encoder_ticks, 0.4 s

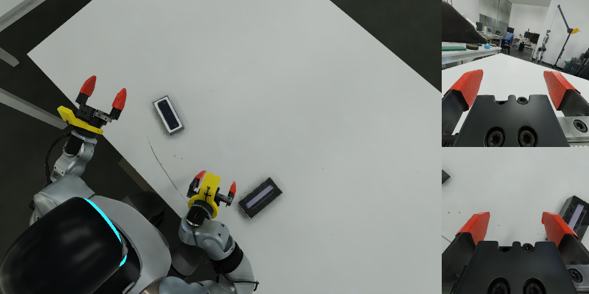R joints -35 -32 37 -45 110 51 -92, 234 -34 77, 66 25 -71, 40 -91 6, 73. L joints 35 13 33 -49 -44 6 4, 199 304 161, 93 36 12, 32 -92 22, 87. Camera 204 -79 811, 13 13 -98, 71 -71 0
1653,1686,2466,1538,3296,2625,1007,73,2450,2192,2418,1489,1548,2116,2089,87

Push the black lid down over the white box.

1918,1477,2374,1386,3145,2373,1042,74,2450,2192,2418,1489,1548,2116,2089,87
